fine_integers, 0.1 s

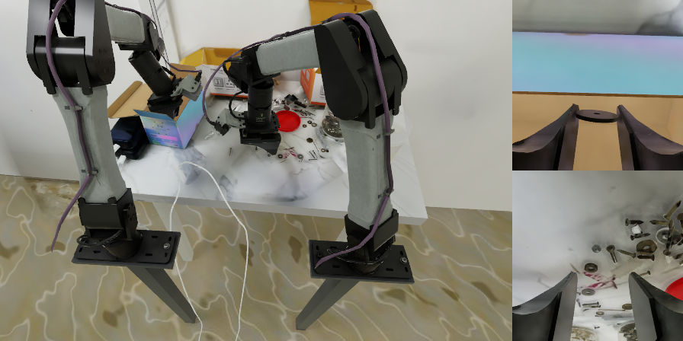R 299 -50 39, -3 2 -100, 98 18 -3, 47. L 385 237 46, -2 -39 -92, -99 16 -4, 34. Camera -217 -28 571, 62 2 -78, 5 -100 2
29892,-5046,3902,-19935,-23794,143,4729,38539,23712,4608,18318,-21615,4167,3418

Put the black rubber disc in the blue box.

31107,-5289,3303,-20105,-24203,70,4822,37141,23190,4582,18175,-20989,3800,2372
